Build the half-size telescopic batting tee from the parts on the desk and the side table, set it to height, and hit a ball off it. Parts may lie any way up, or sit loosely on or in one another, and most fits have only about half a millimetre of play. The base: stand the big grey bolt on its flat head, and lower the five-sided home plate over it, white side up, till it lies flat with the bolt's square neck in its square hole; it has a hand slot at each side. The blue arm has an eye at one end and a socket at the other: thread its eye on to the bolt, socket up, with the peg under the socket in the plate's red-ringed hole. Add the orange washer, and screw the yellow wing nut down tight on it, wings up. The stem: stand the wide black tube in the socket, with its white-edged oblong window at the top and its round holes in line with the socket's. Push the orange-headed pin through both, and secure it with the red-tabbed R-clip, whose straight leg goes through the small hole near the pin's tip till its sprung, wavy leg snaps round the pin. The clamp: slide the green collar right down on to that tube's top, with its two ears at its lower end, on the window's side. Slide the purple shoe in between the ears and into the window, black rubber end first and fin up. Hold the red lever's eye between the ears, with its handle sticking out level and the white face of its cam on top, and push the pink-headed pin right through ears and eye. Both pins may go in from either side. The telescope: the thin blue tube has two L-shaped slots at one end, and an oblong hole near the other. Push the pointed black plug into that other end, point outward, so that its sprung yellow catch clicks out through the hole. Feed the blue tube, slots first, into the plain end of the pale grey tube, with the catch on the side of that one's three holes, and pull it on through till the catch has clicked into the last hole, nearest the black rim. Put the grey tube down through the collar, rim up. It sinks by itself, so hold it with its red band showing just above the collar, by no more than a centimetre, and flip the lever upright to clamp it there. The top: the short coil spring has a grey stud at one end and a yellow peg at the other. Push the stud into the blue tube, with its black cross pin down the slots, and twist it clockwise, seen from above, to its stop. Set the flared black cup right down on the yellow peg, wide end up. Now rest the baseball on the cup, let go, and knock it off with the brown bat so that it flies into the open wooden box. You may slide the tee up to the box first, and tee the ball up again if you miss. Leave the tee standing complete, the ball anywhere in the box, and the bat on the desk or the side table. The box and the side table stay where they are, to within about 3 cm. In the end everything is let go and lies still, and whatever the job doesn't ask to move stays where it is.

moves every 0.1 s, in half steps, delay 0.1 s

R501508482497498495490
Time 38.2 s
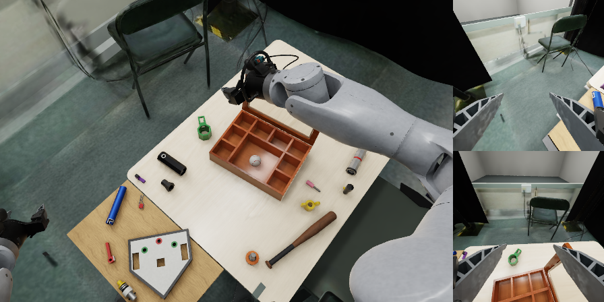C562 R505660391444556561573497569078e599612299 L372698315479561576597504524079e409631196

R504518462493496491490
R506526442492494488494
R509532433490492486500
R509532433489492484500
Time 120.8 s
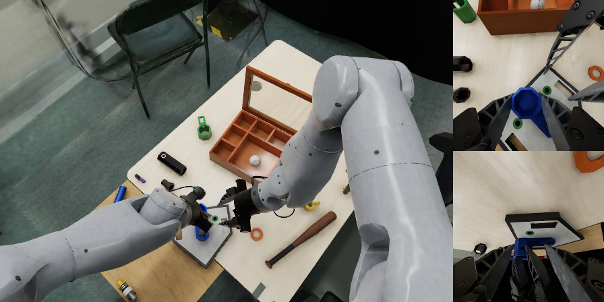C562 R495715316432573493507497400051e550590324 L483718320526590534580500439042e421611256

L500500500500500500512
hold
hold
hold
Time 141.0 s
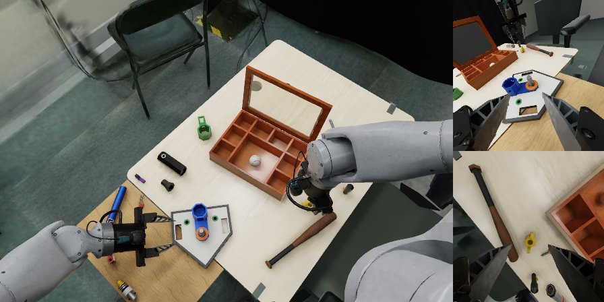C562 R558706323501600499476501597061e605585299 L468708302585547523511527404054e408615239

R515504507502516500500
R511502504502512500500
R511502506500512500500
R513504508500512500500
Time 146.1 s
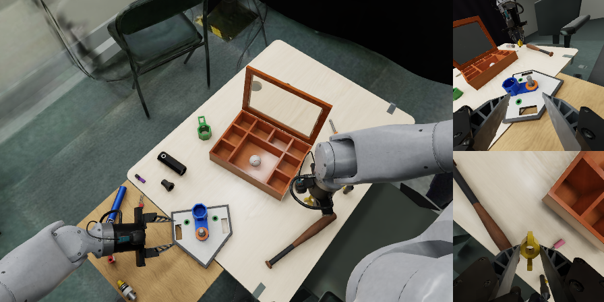C562 R563712325501600499492501600028e603586301 L468708302585547523511527404054e408615239

R485492495500494500490 L485494493
R467484490500488500490 L468486486
R447478487500480502490 L446478481
R437474487500474502490 L437474477
R439474488500476500490 L439476477e476490459
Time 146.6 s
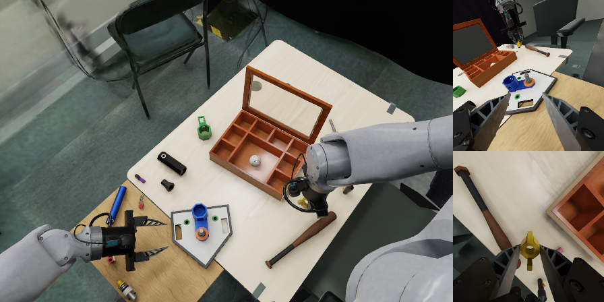C562 R556709322500600499483501598028e601585304 L461705299585547523511526404054e405613235

R437478487500474500490 L439474477e479494456
R432480484500472500490 L439472479
R436484481500474500490 L443476478
R434486481500474500490 L454480486
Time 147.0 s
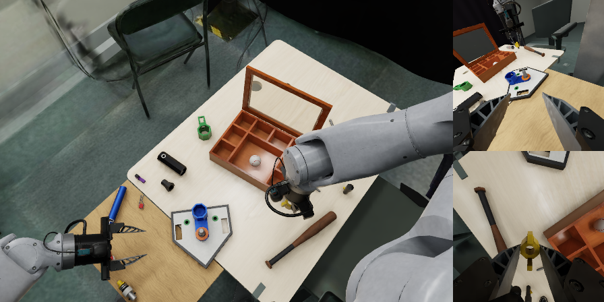C562 R543705320500600500466501594028e593582310 L449700293585547523511526404054e401611228

R433488478500472500490 L461484489
R436490481500474500490 L469488491e494504475
R437492479500474500490 L483494495e498510477
R433492478500472500490 L494498501
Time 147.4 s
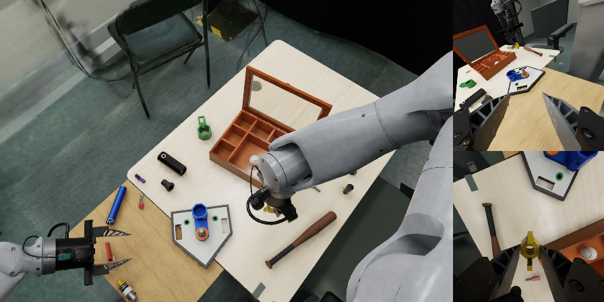C562 R530702317500600500450500587028e583580316 L442697291585548523511527404054e400609224

R437494479498472500490
R437496479498472500490
R430496480500472500490
R436496481500474500490
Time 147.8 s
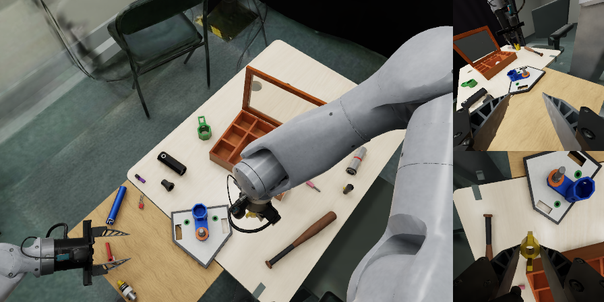C562 R518701313500600500435500576028e570579321 L442697291585547523511527404054e399610223

R436500481500474500490 Le502514488
R430502480500472500490 Le502516486
R435500479500474500490
R435504479500474500490e437512503
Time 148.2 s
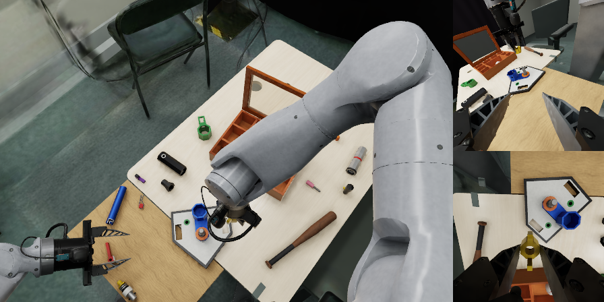C562 R505700310500600500422500563028e557579323 L442697291585547523511527404054e400612221

R430508480500472500490e433514501
R437508479500474500490
R446510481500478500490
R454512484498482500490 Le502512490
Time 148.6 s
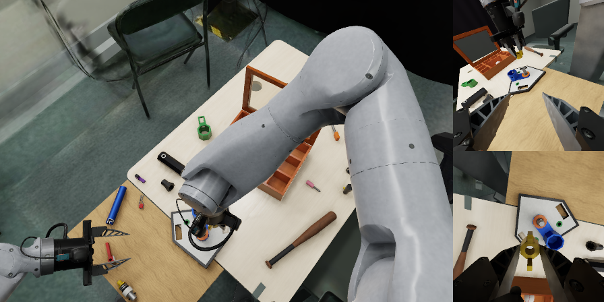C562 R493701307500600501413500548028e545581323 L442697291585547523511527404054e400612221

R460512485498484500490 Le502514488
R473508489500490502490
R483514491500494502490
R489518494500494500490
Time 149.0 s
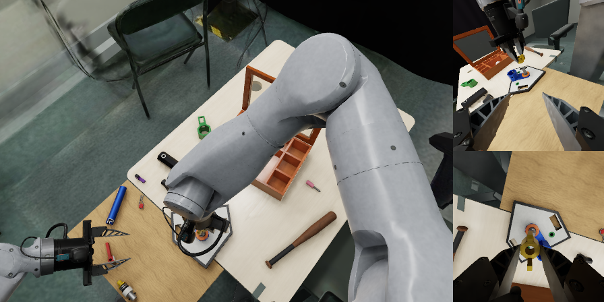C562 R486703305500600500409500541028e537582323 L442697291585547523511527404054e400614220

R491518494
R495512495
R497514495
R498516498 Le503512492
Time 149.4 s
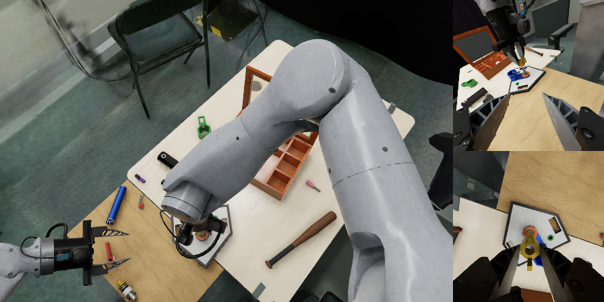C562 R485705305500600501408500539028e535584322 L442697291585547523511527404054e400614219

R501518496 Le504514490
R501516496
R499510496
R498506498
